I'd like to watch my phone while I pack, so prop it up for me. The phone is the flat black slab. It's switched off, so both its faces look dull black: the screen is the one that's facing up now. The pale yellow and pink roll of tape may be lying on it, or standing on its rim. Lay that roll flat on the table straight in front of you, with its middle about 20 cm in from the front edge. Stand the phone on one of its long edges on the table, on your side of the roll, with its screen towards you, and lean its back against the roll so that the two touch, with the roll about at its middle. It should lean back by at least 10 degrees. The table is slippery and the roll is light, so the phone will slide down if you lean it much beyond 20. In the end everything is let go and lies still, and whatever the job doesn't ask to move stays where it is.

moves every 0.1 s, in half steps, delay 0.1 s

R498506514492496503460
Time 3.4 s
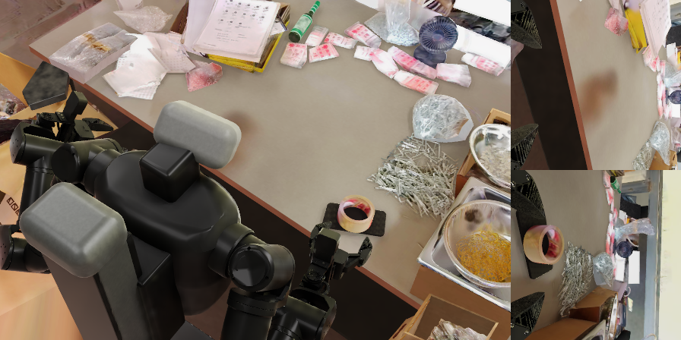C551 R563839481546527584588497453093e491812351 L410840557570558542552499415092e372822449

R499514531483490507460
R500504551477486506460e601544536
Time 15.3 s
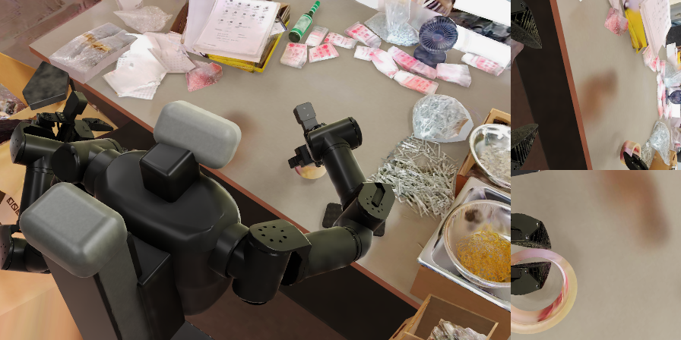C551 R531865558477585548591500542016e555790450 L410840557570558542552499415092e372822449

R455506560
R469506544
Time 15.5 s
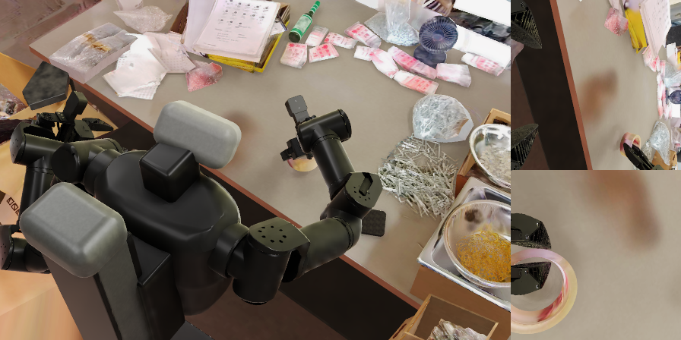C551 R526865565477585548590500543016e549789457 L410840557570558542552499415092e372822449

R489502522
R495496509
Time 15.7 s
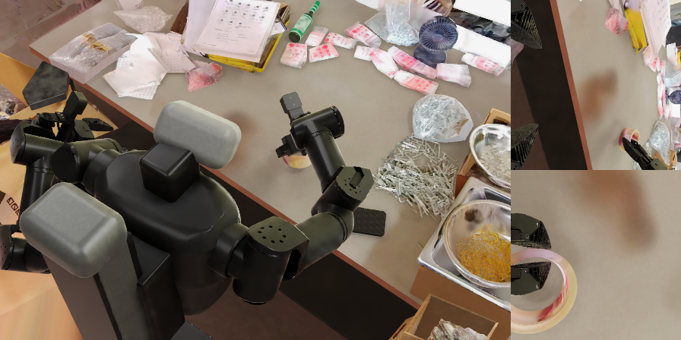C551 R523867568477585548591500543016e546788460 L410840557570558542552499415092e372822449

R503494504
R503494504
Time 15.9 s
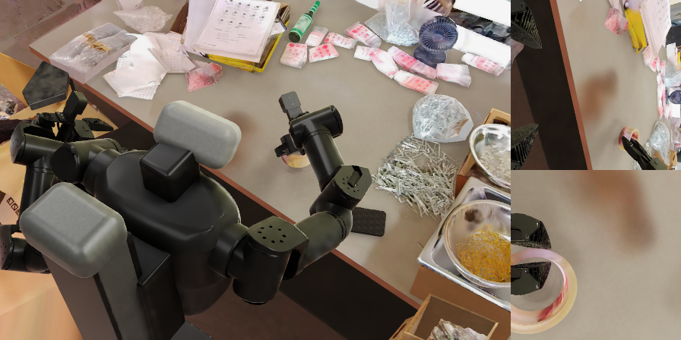C551 R523867569477585548591500543016e545788460 L410840557570558542552499415092e372822449

R503494504
R503494504
R503494504
R501496504
hold
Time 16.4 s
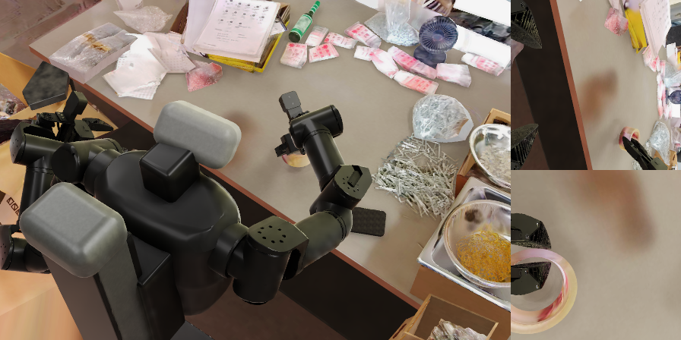C551 R523866569477585548591500543016e545788460 L410840557570558542552499415092e372822449

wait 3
R500512502
R500526502
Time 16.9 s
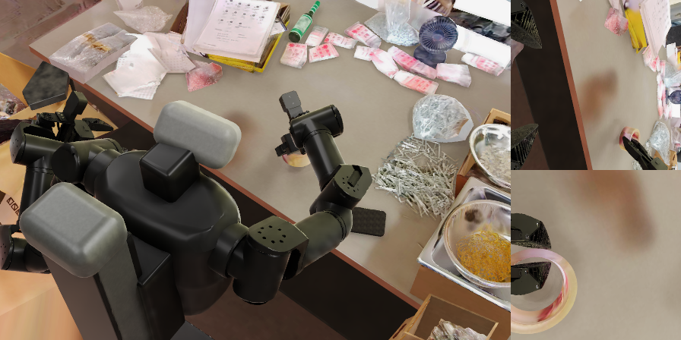C551 R523866569478585548591500542016e545788461 L410840557570558542552499415092e372822449

R502536498
R499536496
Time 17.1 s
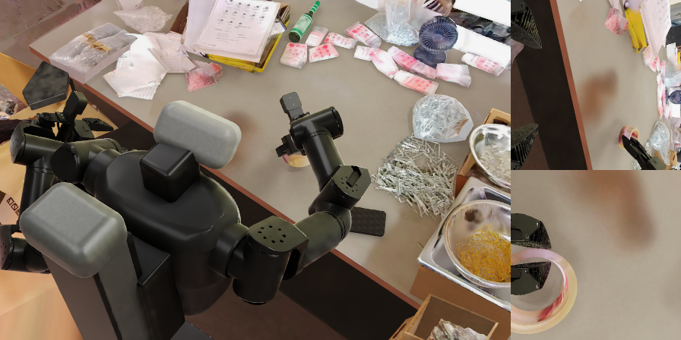C551 R524869570478584549591500542016e544789461 L410840557570558542552499415092e372822449

R500530498
R499528496
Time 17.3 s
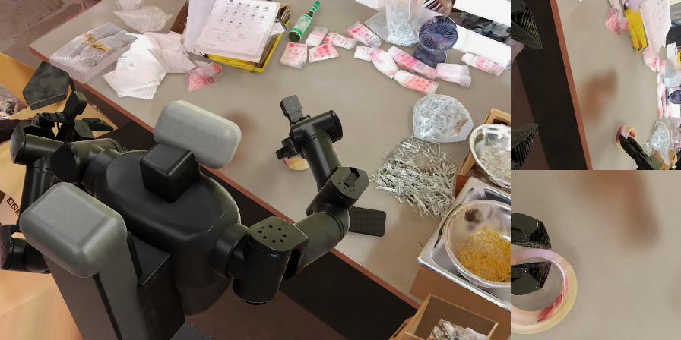C551 R524871570478584549591500542016e543790461 L410840557570558542552499415092e372822449

R497518496
R497508496
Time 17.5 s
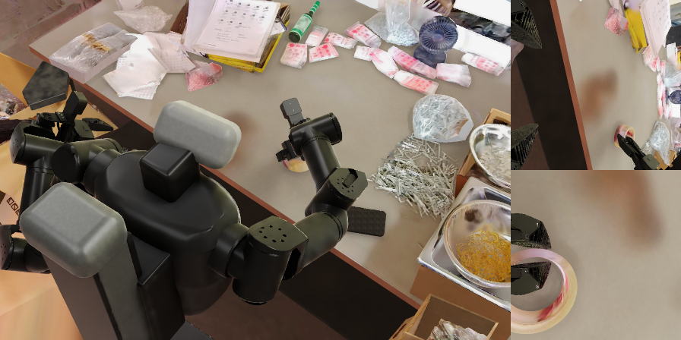C551 R524874570478585548591500542016e542790461 L410840557570558542552499415092e372822449

R498502498500500500530
R498502498500500500530
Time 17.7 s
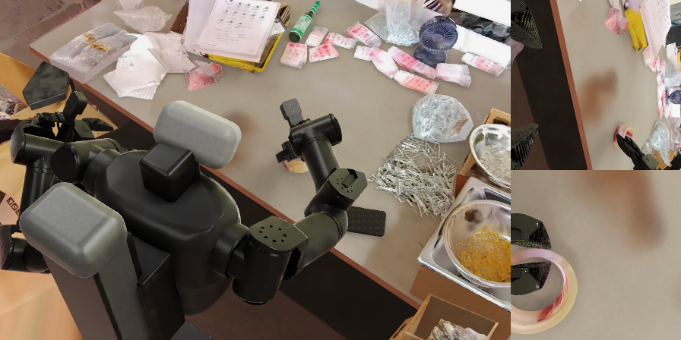C551 R524874570478585548591500542017e542791461 L410840557570558542552499415092e372822449

R498502498498500500526
R499504496498500500511
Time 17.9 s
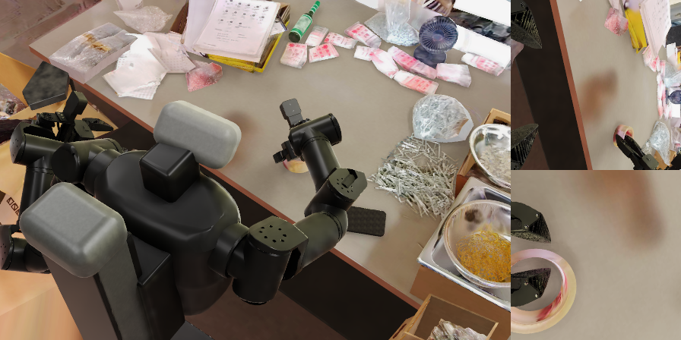C551 R524874570478585548591500542037e542791461 L410840557570558542552499415092e372822449

hold
R500504498
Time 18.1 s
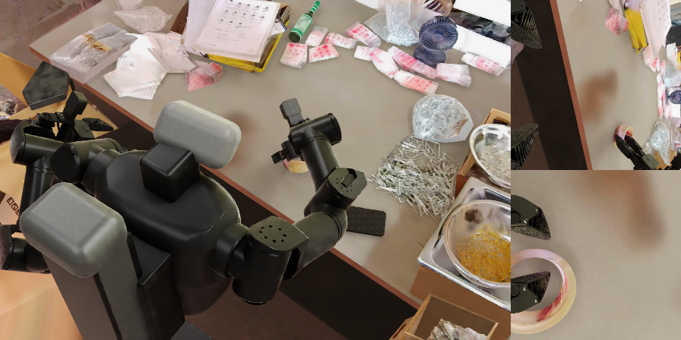C551 R524874570478585548591500542043e542791461 L410840557570558542552499415092e372822449

R500504498
R499504496
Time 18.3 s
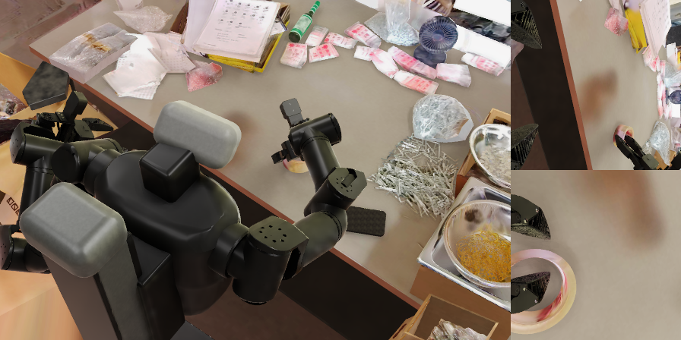C551 R524874570478585548591500542044e542791461 L410840557570558542552499415092e372822449

R502488489
R505472483
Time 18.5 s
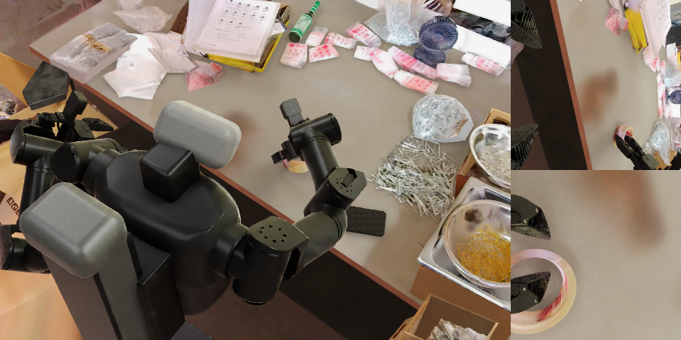C551 R524874569478585548591500542044e542790461 L410840557570558542552499415092e372822449

R511462482
R509460482
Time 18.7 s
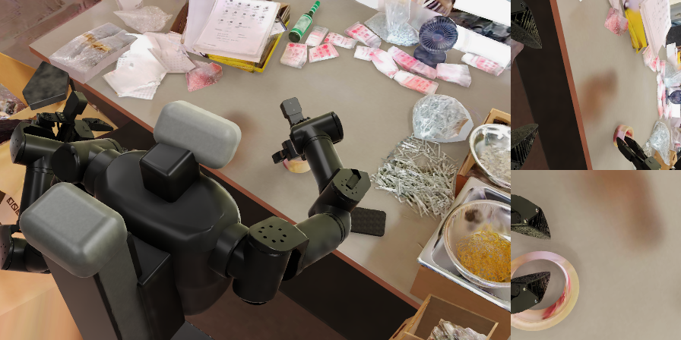C551 R524871568478585548591500542044e545790459 L410840557570558542552499415092e372822449

R509460482
R511462482
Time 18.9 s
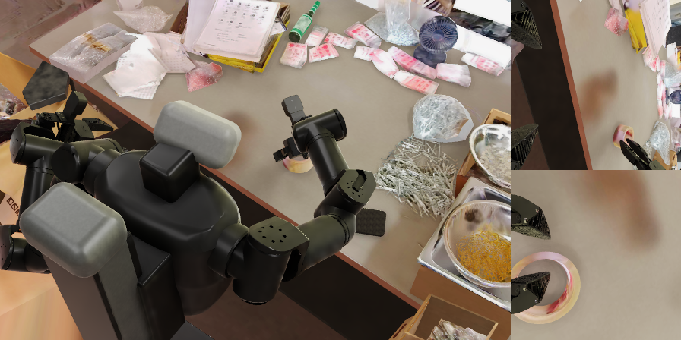C551 R525867566478585548591500542044e548789458 L410840557570558542552499415092e372822449

R523474470497494496540
R537488455492486491540
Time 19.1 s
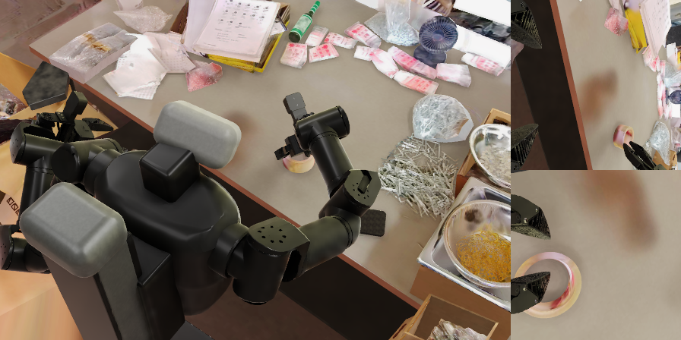C551 R526863564477585547590500543048e551788456 L410840557570558542552499415092e372822449

R555496438489478484540
R563496429487474480522
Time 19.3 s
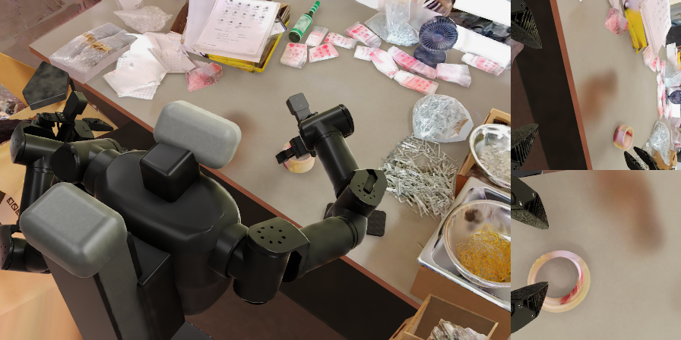C551 R530862559477587544587499549076e555785454 L410840557570558542552499415092e372822449

R569496424484472478511
R569494426487472480500
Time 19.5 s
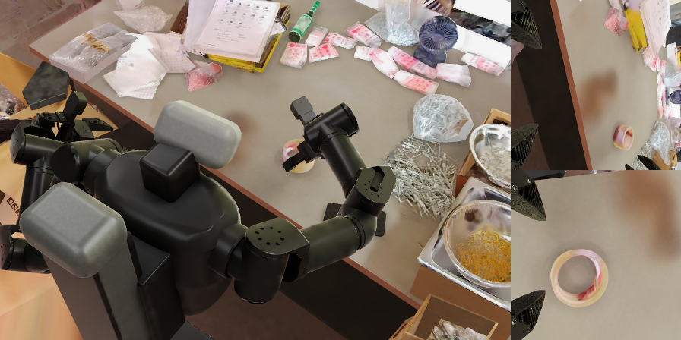C551 R536861552479591537582495557090e559781451 L410840557570558542552499415092e372822449

R569494424487472480500
R570494422485474480500
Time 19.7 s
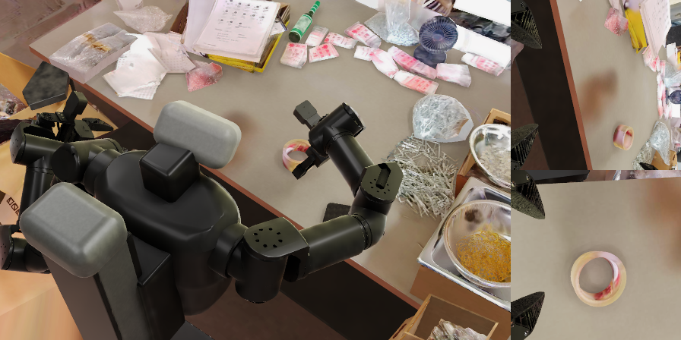C551 R543860545482593531575493565092e563776448 L410840557570558542552499415092e372822449

R569494424485474480500
R569494424487472480500
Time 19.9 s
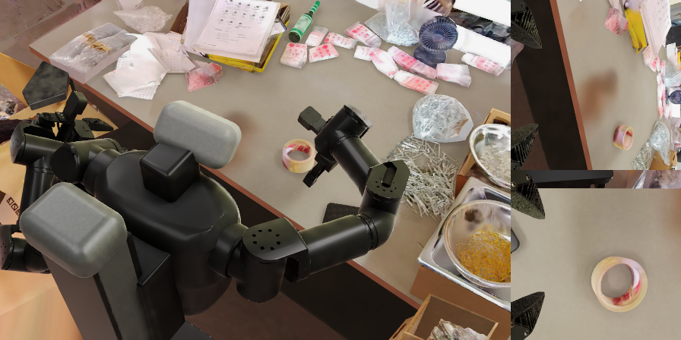C551 R549859537485596524568492573092e567772444 L410840557570558542552499415092e372822449

R568496422485472480500
R568494420485474480500
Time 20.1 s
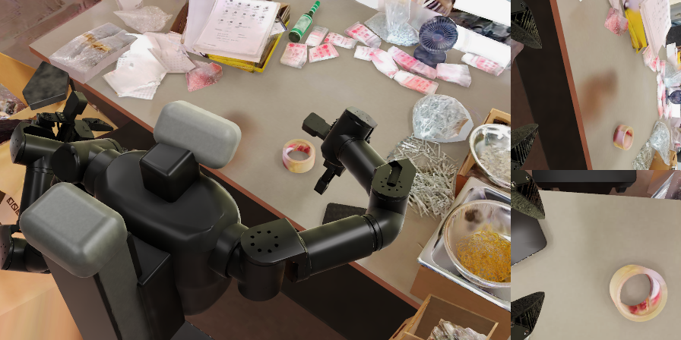C551 R556858530490598519560491580092e570767441 L410840557570558542552499415092e372822449

R563500427485474480500
R560506431485472480500
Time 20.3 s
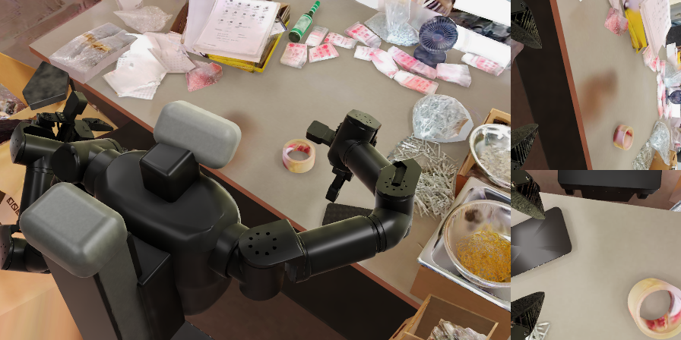C551 R562858523495599513551491586092e572763437 L410840557570558542552499415092e372822449

R544524446485472480500e508496485
R536538458485474480500e500508498
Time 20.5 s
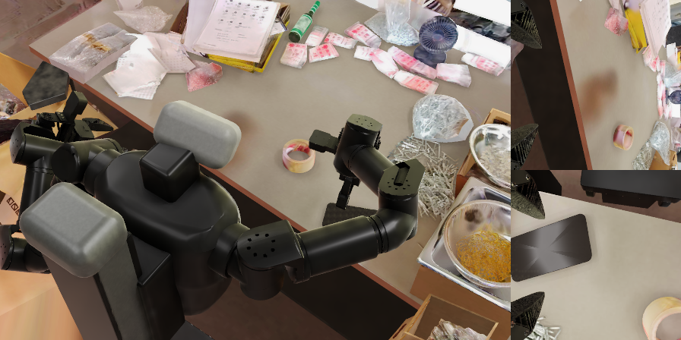C551 R568858517502600508541492591092e573761435 L410840557570558542552499415092e372822449

R514560473483474483500
R508572485483474483500
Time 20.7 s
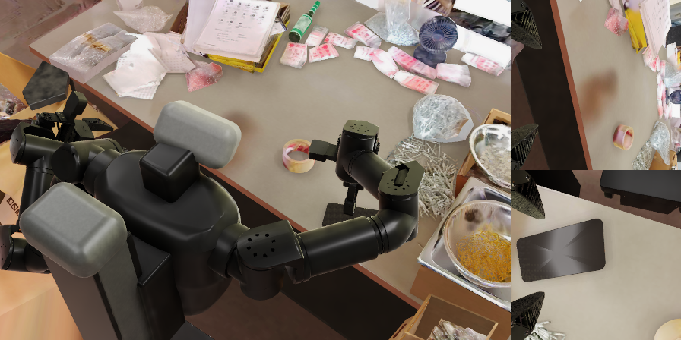C551 R571862514508600503532494595092e573762436 L410840557570558542552499415092e372822449

R502562489488478488500
R504548489490486491500
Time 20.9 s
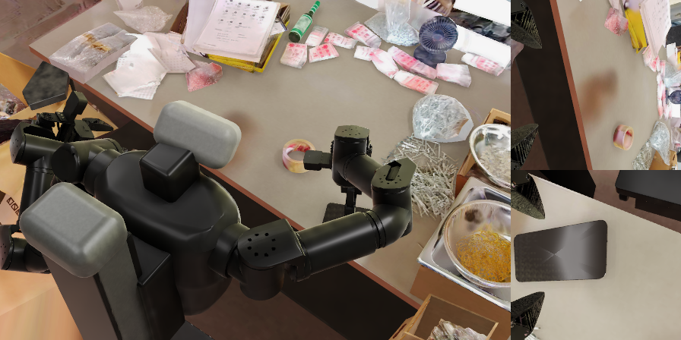C551 R571868513513599500522497597092e571764439 L410840557570558542552499415092e372822449

R505524493495494495500
R499510496
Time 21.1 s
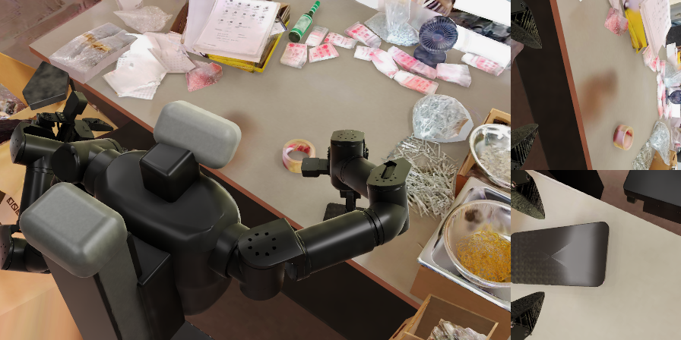C551 R572872513516599498519499598092e570765441 L410840557570558542552499415092e372822449

R499504496
R499504496
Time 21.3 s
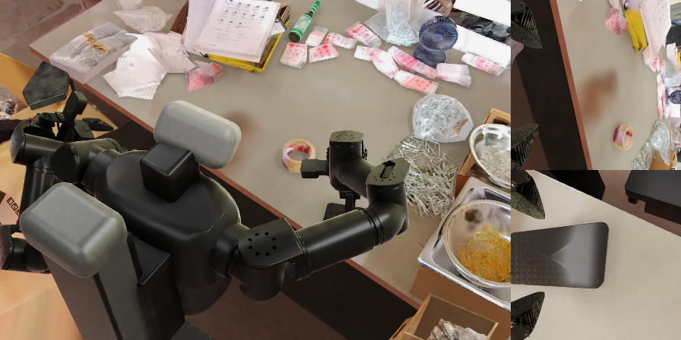C551 R572873512517599497518500598092e570766441 L410840557570558542552499415092e372822449

R499504496
R499504496
R499504496
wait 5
R505510503500498500500
R509520505500494500500
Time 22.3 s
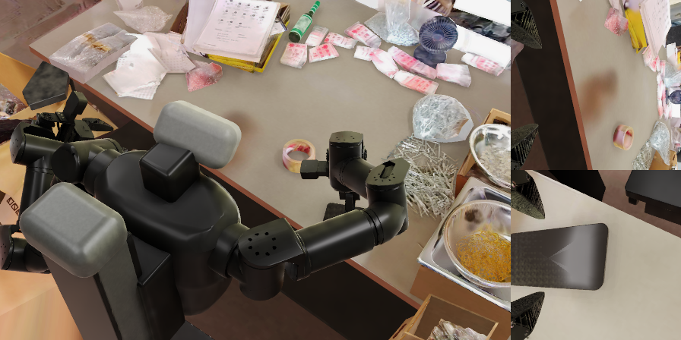C551 R572873512517599497518500598092e570766441 L410840557570558542552499415092e372822449

R511524502
R508522501
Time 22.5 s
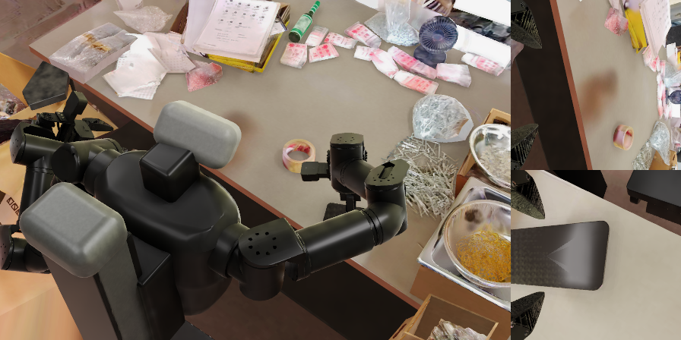C551 R572875513517599498516500599092e569767442 L410840557570558542552499415092e372822449

R504518501
R502510500
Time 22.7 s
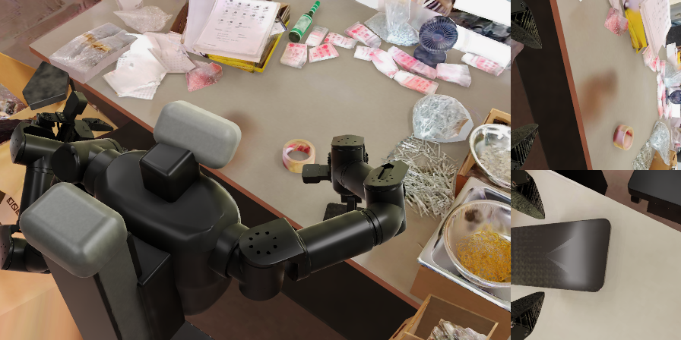C551 R573877513517599498515500599092e569768442 L410840557570558542552499415092e372822449

R504510499
R504512501
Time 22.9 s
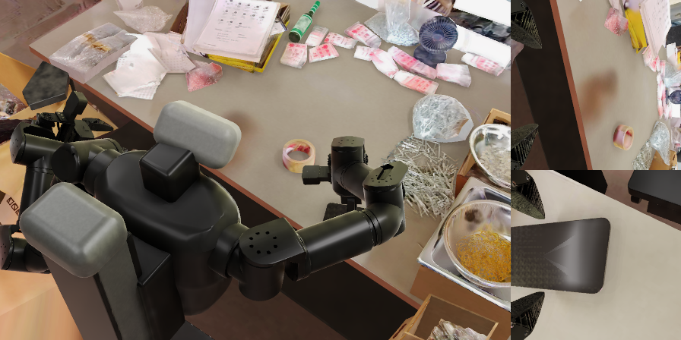C551 R573878513517599498515500599092e569769442 L410840557570558542552499415092e372822449

R504514499
R502514500
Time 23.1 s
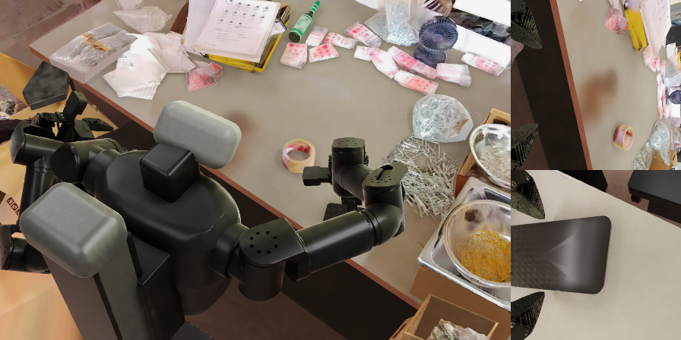C551 R574880513517599498516500599092e568770442 L410840557570558542552499415092e372822449

R502508502
R502504502
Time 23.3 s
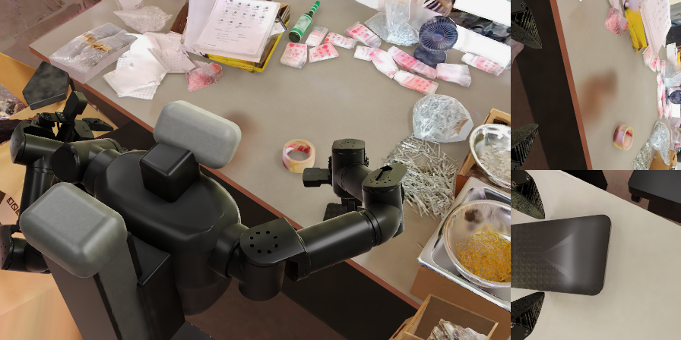C551 R574881513517599498516500599092e568770443 L410840557570558542552499415092e372822449

R502500502500500500470
R500500500500500500470
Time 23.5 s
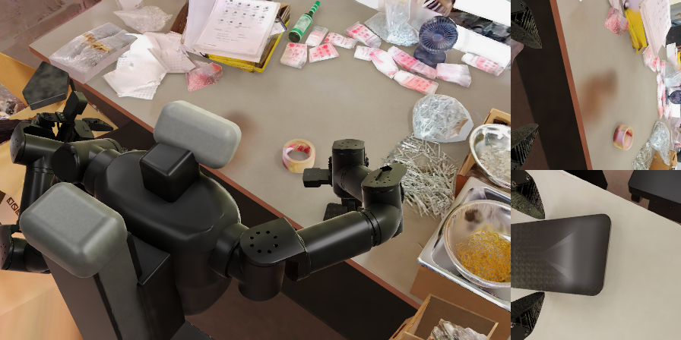C551 R574881513517599498516500599090e568770443 L410840557570558542552499415092e372822449

R500500500500500500474
R500500500500500500477
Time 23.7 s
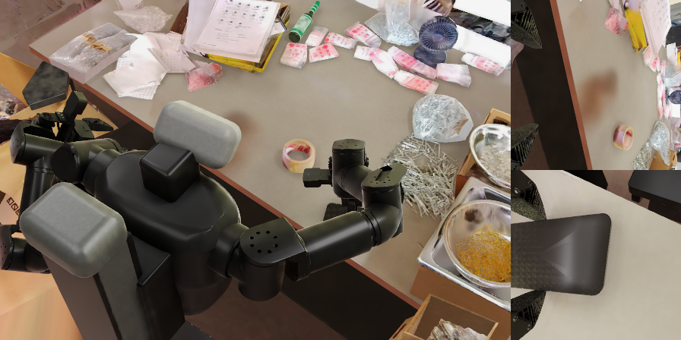C551 R574881513517599498516500599086e568770443 L410840557570558542552499415092e372822449

R500500500500500500477
R500500500500500500477
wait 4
R500486502
R498472502502500500490
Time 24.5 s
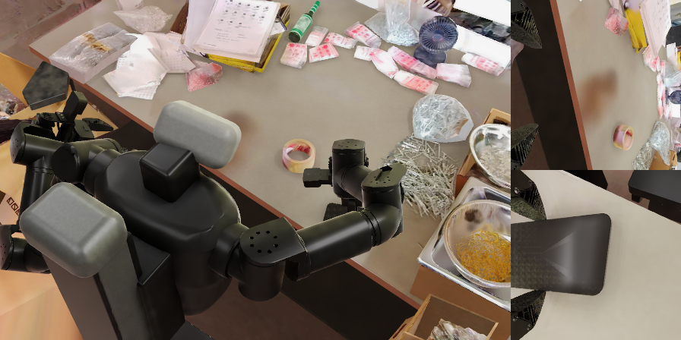C551 R574881513517599497515500599086e568770443 L410840557570558542552499415092e372822449

R497460509512500498490 L529502503500502500460
R494458513522500496490 L558502505498506502460e480492513
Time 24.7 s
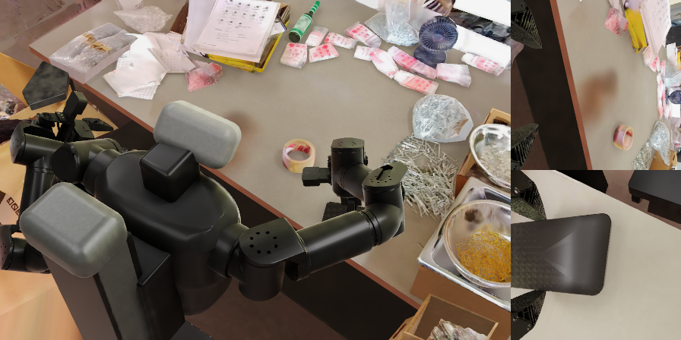C551 R573878513517599499515498599086e569769441 L410840557569558542552499415091e372822449

R487462518530500495490 L592500505498510502464e475494531
R483466519534500494490 L606504503499512504480
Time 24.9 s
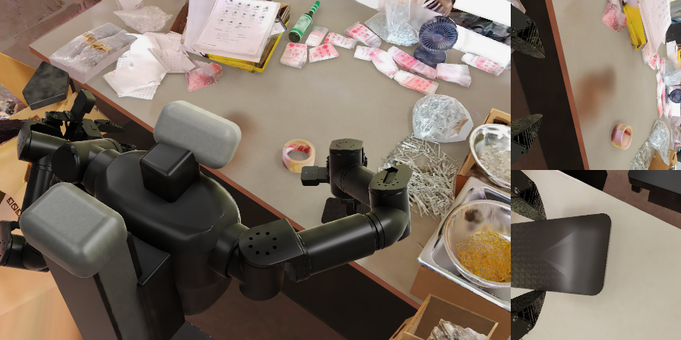C551 R573875514519598508515489598086e571767438 L417840558570559541551499414065e371821451

R481468517536500494490 L616504505498512502495
R479470518536500496490 L617502507500512502500
